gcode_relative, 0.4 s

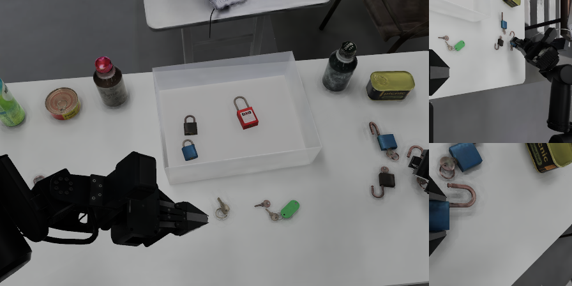R 486 -444 37, 42 -27 -87, -55 -83 -1, 35. L 350 61 256, -3 -83 -56, -100 3 0, 0. Camera 142 55 870, 48 -5 -88, -11 -99 0

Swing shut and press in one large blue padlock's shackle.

T1 G91 G1 X-19.6 Y79.5 Z49.4 A-3.6 B-5.4 C23.3 S22.8
